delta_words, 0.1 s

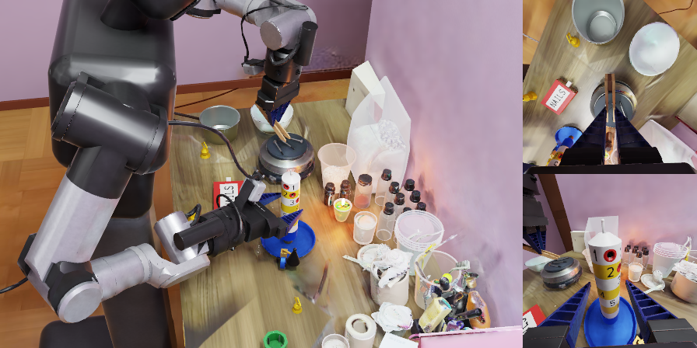R 61 981 982, 75 14 64, 65 1 -76, 65. L 33 969 1262, -14 98 11, 71 2 71, 16. Camera 1110, 0 67 74, 100 0 0

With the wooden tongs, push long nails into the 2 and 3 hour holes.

R right 2 down 1 away 1 tipaway 0 close 1 L right 3 down 4 away 4 tipaway 2 cw 1 tipleft 1 close 2
